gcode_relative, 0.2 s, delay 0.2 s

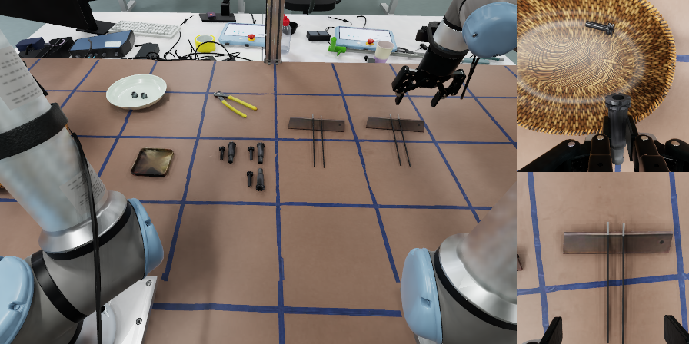R 544 -362 143, 12 -1 -99, -9 -100 0, 89. L 523 665 140, 0 0 -100, 100 8 0, 17. Camera -90 41 591, 65 1 -76, 2 -100 1

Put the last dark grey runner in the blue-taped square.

T2 G91 G1 X11.6 Y-75.6 Z-10.7 A0.0 B0.0 C-11.7 S0.5
